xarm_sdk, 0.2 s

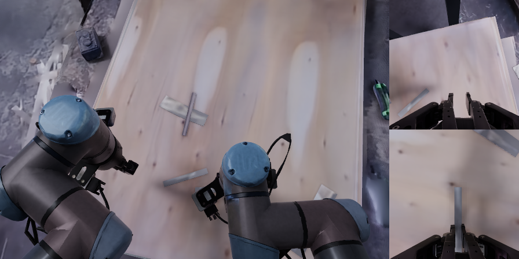R 516 -38 150, 0 0 -100, -98 -21 0, 13. L 506 245 219, 0 0 -100, 22 97 0, 26. Camera 395 24 907, 34 8 -94, 22 -98 0
right.set_servo_cartesian([516.2, -38.3, 149.9, 180.0, 0.1, -77.7])
right.set_gripper_position(125)
left.set_servo_cartesian([506.1, 245.0, 218.5, 179.9, 0.1, 167.0])
left.set_gripper_position(255)

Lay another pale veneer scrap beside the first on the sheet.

right.set_servo_cartesian([511.6, 62.5, 137.3, 180.0, 0.1, -61.4])
right.set_gripper_position(27)
left.set_servo_cartesian([494.4, 303.1, 240.0, 179.8, 0.1, 180.7])
left.set_gripper_position(260)
